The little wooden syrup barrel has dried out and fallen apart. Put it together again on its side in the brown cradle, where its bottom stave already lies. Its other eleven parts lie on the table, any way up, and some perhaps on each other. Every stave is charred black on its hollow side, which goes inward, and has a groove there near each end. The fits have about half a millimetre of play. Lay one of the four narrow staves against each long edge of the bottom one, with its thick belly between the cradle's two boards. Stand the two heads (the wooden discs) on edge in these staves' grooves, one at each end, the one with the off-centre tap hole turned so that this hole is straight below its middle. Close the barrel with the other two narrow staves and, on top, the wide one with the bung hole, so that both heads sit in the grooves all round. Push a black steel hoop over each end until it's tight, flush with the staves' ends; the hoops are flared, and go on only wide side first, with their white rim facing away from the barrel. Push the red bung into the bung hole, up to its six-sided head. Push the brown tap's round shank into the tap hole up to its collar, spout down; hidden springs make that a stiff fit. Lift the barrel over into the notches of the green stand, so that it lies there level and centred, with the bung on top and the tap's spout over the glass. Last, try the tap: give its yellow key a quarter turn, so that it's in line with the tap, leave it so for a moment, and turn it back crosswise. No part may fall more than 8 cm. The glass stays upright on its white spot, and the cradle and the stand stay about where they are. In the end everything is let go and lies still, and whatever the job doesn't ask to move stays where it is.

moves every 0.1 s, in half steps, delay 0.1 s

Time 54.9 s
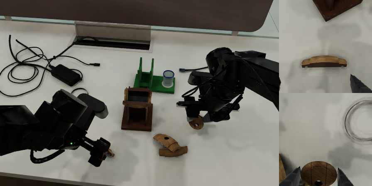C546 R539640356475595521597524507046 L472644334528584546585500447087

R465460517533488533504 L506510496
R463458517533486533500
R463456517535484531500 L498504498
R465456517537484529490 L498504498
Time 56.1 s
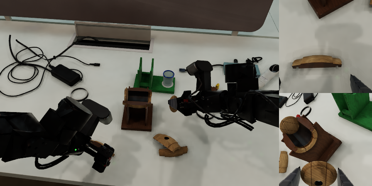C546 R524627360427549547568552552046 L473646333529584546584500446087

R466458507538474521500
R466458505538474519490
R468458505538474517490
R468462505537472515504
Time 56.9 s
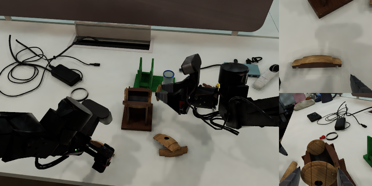C546 R513620363406512533535532588046 L473646333529584546584500446087

R472476500539472509490
R480478498527482506504
R484480499522482504500
R484482501524482504500
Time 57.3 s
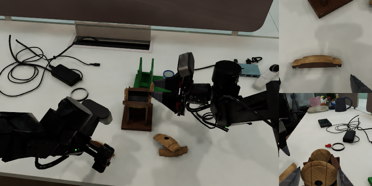C546 R509618364402502520520516597046 L473646333529584546584500446087

R486488499520484504490
R492494499516488503490
R498496502514492501504
R500496502510496501500
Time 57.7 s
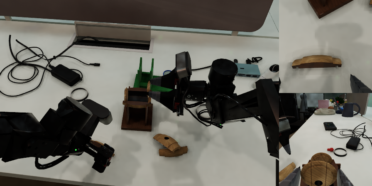C546 R507619365401499511511507599046 L473646333529584546584500446087

R500496502508498501500
R502498502506498501500
R502496502
R502490502
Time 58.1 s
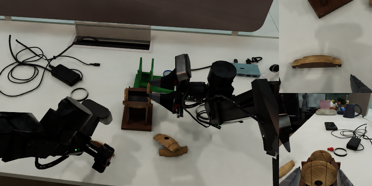C546 R507621365400498510510504599046 L473646333529584546584500446087

R500488502504500500490
R500488500504500500504
R500488500
R500486500
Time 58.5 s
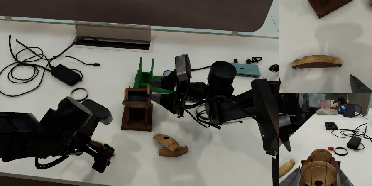C546 R507621365400498510509505599046 L473646333529584546584500446087

R500488500502500500490
R500492500
R500494500502500500504
R500496500
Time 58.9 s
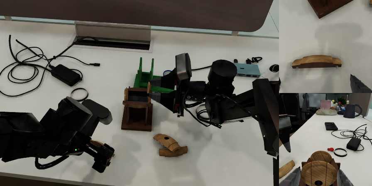C546 R507620365400498510509504599046 L473646333529584546584500446087

hold
hold
R500500502500500500490
R500504502
R500510500500500500504
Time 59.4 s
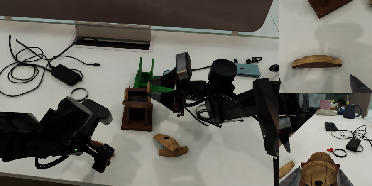C546 R507619365400498510509503600046 L473646333529584546584500446087

R500516500
R502522500
R502526500
R500524500500500500490
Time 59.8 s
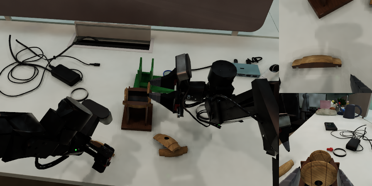C546 R507621365400498510510502600046 L473646333529584546584500446087

R500524498500500500504
R500526498
R500522498
R500520498498500500490
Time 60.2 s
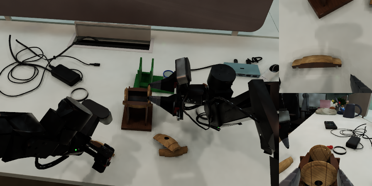C546 R508624365400498510510502600046 L473646333529584546584500446087

R500518500
R500516500498500500504
R500512498
R500508498
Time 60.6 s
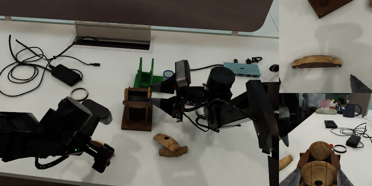C546 R508625365400498510510501600046 L473646333529584546584500446087

R500510500
R500510500
R498510498
R500506498
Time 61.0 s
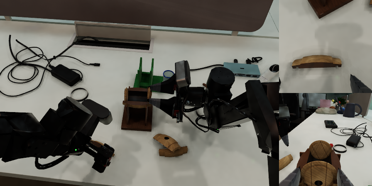C546 R508626365400498510510501600046 L473646333529584546584500446087

hold
hold
R498502500500500500490
hold
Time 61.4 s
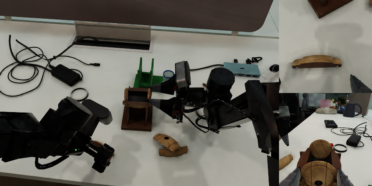C546 R508626365400498510510502600046 L473646333529584546584500446087

R500502500500500500514 L502508504
R500502502500500500511 L505516510
R508500499500500500506 L509526517
R516498497 L512532521
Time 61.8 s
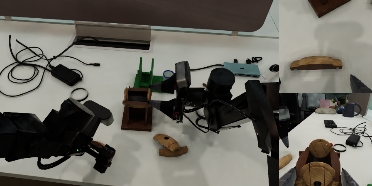C546 R508626365401498510510502599056 L474649334528585545584501446087

R532494495498500500500 L514530519
R544488494 L513526517
R545482490494510499500 L513520513
R541476487488516499500 L511514509
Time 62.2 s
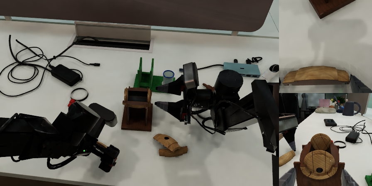C546 R514627364401498512512505599056 L475655337527585546585501447087

R533478487484524499500 L506506505
R527486486480530498500 L504500504
R525486486478532496500 L504498502
R525488486475532494500
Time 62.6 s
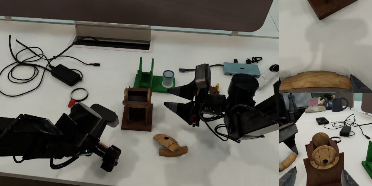C546 R520624360404502527527517595056 L476656338528584546585501447087

R525490486475532490500 L504500500502502498481
R525492486475532488500 L504498500502502498481
R525494484477530486533 L502500500500502500489
R525498484477530484533 L502500500500502500489
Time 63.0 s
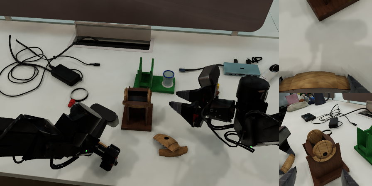C546 R524621357412514545547530583062 L476656338528584546585501447080

R527498482476530482519 L500500500500500500489
R527498482474528480500
R524498480474526480500
R524498478474526478500
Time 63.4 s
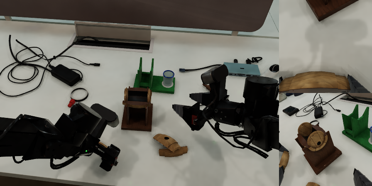C546 R528620354424532557565535567087 L476656338529584546584501446080

R526496480476524476500
R526494480478522474500
R526496478478522472500
R524496476478520472500
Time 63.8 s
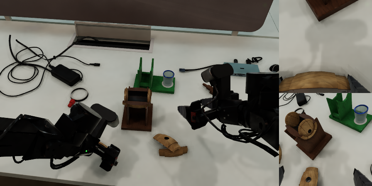C546 R533619350440552561580533550087 L476656338529584546584501446080

R526496476477520470500
R528496476477518470500
R528494476477516468500
R526494478479516470500
